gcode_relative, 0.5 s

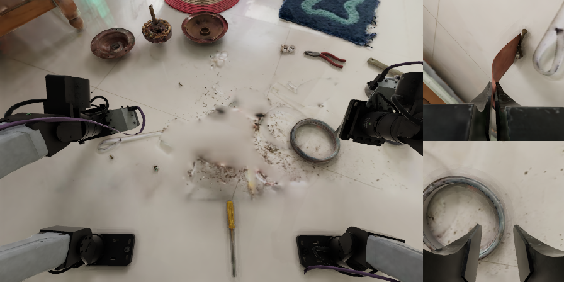R 300 -373 70, 57 -12 -81, -20 -98 0, 41. L 322 367 72, 54 23 -81, -78 -22 -58, 3. Camera 54 8 551, 41 1 -91, 1 -100 0

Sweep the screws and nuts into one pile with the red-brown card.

T1 G91 G1 X0.0 Y0.0 Z0.0 A0.0 B0.0 C0.0 S40.4
T2 G91 G1 X-35.5 Y-25.3 Z0.7 A0.9 B-0.5 C21.2 S0.0
